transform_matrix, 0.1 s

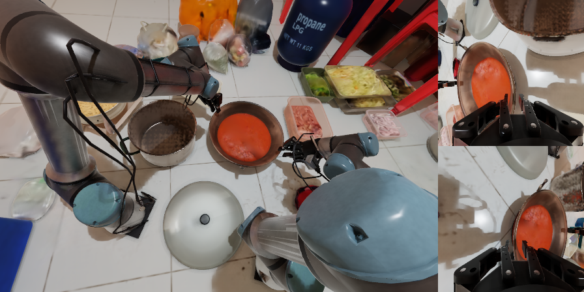R 433 -243 104, 16 50 -85, 26 81 53, 35. L 547 112 101, -16 -50 -85, 26 81 -53, 30. Camera 2 14 773, 47 3 -88, 29 -95 12
right matrix: -0.951 0.264 0.164 0.433 0.310 0.806 0.504 -0.243 0.001 0.530 -0.848 0.104; gripper: 0.035
left matrix: -0.952 0.260 -0.163 0.547 0.307 0.807 -0.505 0.112 0.000 -0.530 -0.848 0.101; gripper: 0.030

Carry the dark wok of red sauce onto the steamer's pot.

right matrix: -0.951 0.261 0.165 0.436 0.309 0.806 0.504 -0.230 -0.001 0.531 -0.848 0.085; gripper: 0.034
left matrix: -0.952 0.261 -0.163 0.543 0.307 0.807 -0.505 0.100 0.000 -0.530 -0.848 0.082
